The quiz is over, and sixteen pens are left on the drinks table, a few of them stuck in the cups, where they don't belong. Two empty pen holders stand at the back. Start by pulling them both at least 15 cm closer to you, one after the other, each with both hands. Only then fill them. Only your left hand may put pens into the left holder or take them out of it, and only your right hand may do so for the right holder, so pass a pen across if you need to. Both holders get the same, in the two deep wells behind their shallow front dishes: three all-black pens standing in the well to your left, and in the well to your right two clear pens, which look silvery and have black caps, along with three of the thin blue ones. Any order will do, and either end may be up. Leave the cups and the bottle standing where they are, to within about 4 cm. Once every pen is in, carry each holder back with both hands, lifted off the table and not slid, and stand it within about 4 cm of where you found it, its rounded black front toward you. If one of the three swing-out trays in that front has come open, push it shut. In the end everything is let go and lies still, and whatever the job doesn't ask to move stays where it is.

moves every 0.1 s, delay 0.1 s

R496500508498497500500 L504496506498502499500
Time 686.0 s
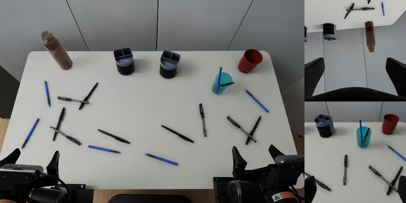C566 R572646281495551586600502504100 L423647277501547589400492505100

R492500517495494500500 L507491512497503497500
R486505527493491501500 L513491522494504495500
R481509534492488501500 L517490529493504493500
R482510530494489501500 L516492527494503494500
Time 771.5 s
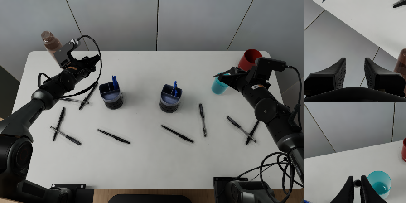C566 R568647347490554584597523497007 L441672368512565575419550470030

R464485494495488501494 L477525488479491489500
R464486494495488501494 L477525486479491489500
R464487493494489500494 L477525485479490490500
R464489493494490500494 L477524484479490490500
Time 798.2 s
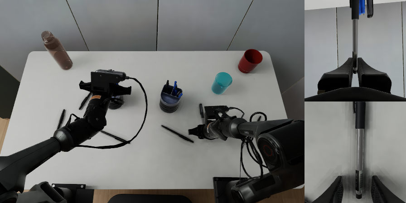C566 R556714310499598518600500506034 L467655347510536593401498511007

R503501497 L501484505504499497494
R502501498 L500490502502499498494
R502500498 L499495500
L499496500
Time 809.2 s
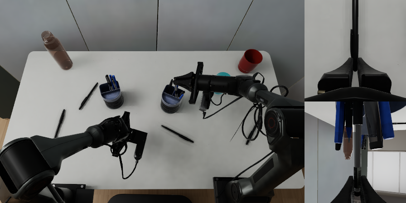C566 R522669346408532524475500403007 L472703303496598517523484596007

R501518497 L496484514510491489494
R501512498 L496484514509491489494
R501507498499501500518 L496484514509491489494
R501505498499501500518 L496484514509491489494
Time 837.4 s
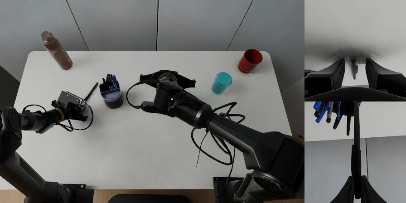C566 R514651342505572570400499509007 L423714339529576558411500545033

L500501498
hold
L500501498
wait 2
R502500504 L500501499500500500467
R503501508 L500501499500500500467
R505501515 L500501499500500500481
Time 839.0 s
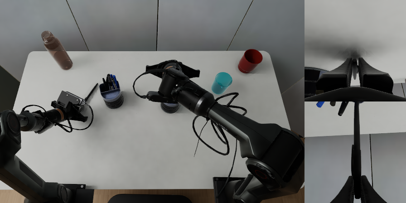C566 R519653351507571570400501509007 L425711337529577557410502544010

R498528500 L508464498501484498491
R498533500 L506468498501482497491
R498535500 L502471500501480496491
R498535499 L500473501502480495491
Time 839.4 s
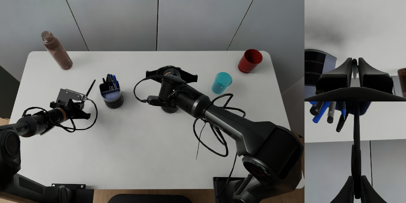C566 R519661351507572569400502509007 L428702335521577560405503530010

R498534499 L499475501502480494491
R498529499 L498476500502480494491
R497525499 L498477500502480493491
R497517499 L497478500502480492491
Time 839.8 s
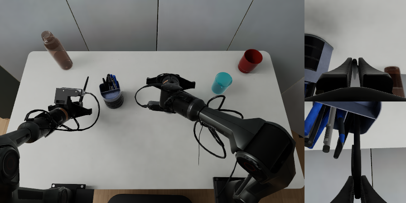C566 R519671351507571570400502509007 L428696334512577563401508509010

R498511499 L497479500502480492491
R498506499499500502518 L497480500501481491491
R499504498499500501518 L498480499501481491491
R499495494499500502513 L498480500501482491491
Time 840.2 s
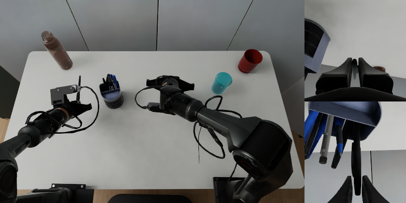C566 R519674351507571570400501509017 L428692333505577564402516488010

R499485490 L498480501502482491491
R507482488499507508500 L498480502502482490491
R513482486498513513500 L499479503503482489491
R519488486497518517500 L500479503502482489491
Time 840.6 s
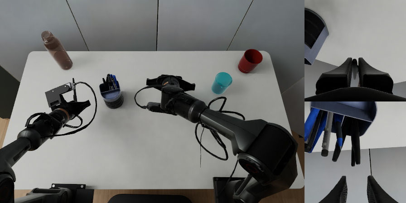C566 R519670349505571570401496511024 L428689330499579562408523469010

R521493486496520518500 L501479503502483489491
R522496487496521518500 L502480503502483488491
R522497487496521518500 L503480502502483488491
R521498487496521518500 L504481502501484488491
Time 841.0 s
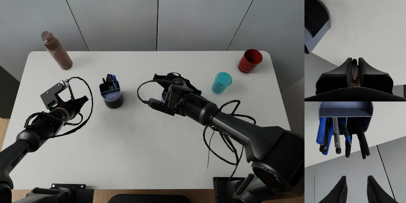C566 R524667345505574567407479530024 L428686329497580560418532452010

R521499487497521519500 L504481502501484488491
R520499487497521519506 L505481502501484487491
R519500487497521519506 L505481502501484487491
R517500486497521519500 L506481503501485486491
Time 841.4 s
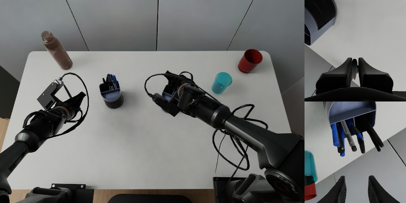C566 R530666341506577564421465550027 L429684328496582556432539438010

R516499486497521519500 L507481503501485486491
R515499486497521520500 L509481503500486486491
R515499487497521520500 L509481502500486486491
R514500487498521520500 L510481503500486486491
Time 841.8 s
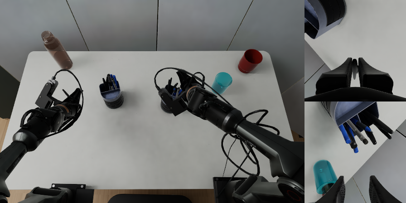C566 R536666337506580560442454567029 L431681327499585553450545426010

R513500487498520520500 L511481503500486486491
R512500487498520520500 L512480503500486486491
R511499487498521520500 L512479503499487485491
R511499486498521519500 L513479504499487485491
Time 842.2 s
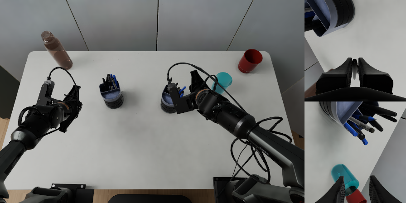C566 R541666333504582557467447578029 L434679326503587549469548418010

R511499486498521519500 L513479504499487485491
R511500486498521519500 L513478504499487485491
R510500487498521520500 L514478504499487484491
R510499487499521520500 L515477505499488484491
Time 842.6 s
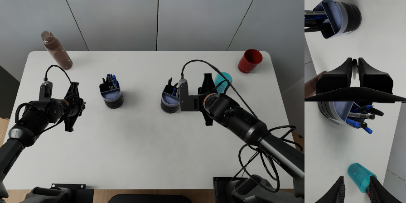C566 R545665329503583555495445583029 L439676326510589545488546412010

R510499487499521520500 L515476506499488484491
R509499487499521519500 L514476506498488484491
R509500488499521519500 L514476507498488484491
R508500488499521519500 L514476507497489484491
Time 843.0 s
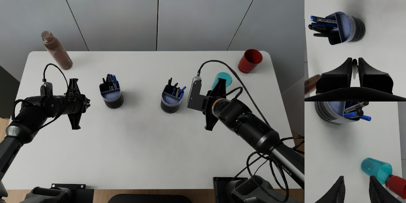C566 R550665325500584554524448582029 L444671326520588543506543410010

R508499488499521519500 L514476508497489483491
R508499488499522519500 L514476508497489483491
R508499488499522519500 L514476509496489483491
R508500488499522519500 L514476510496490483491
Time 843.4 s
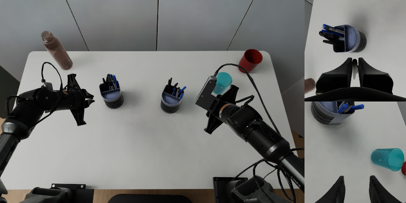C566 R553665321498585553551456574029 L449666328530586541524535409010

R508500489500521519500 L513475511496490483491
R507500489500521519500 L513474511496491483491
R507499489500521519500 L512474512496491483491
R506499490500522519500 L512473514496491482491
